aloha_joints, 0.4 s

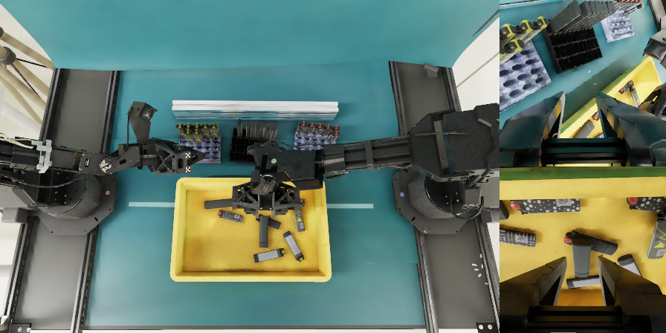R joints -1 25 3 18 63 82, -52 -22 53, -26 1 -97, -2 -100 0, 31. L joints 5 -22 64 -68 -16 6, 79 142 124, 31 -76 -57, -41 -65 64, 31. Camera -158 24 806, 29 -1 -96, 0 -100 1
[0.086, -0.379, 1.113, -1.181, -0.273, 0.098, 0.45, -0.010, 0.438, 0.055, 0.316, 1.096, 1.433, 0.44]

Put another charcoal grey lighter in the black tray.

[0.086, -0.379, 1.113, -1.181, -0.272, 0.099, 0.46, -0.010, 0.467, 0.078, 0.326, 1.043, 1.415, 0.46]
